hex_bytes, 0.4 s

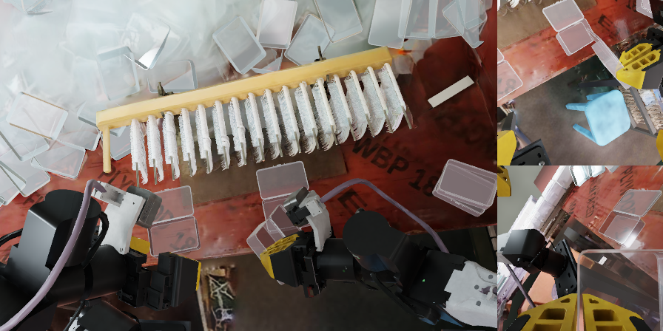R -61 783 133, -94 34 11, 33 72 62, 2. L -190 693 120, 54 79 28, 83 -43 -36, 94. Camera 933, -11 94 33, 99 12 0

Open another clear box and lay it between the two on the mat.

66284E99C70C4502E1FFF8047FC8037F57F57EB007
